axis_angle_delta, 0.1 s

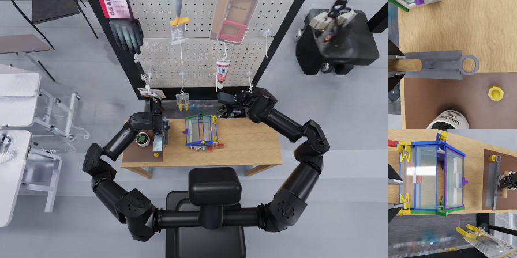R 496 -112 312, -1 50 -87, 100 3 0, 25. L 452 215 212, 22 -1 -98, 4 100 0, 14. Camera 63 48 1354, 32 -1 -95, -3 -100 0

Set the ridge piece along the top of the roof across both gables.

right gripper: 2.6
left position: -0.1 -4.2 3.6; rotation: -0.06 0.90 0.43 1.1; gripper: 0.0
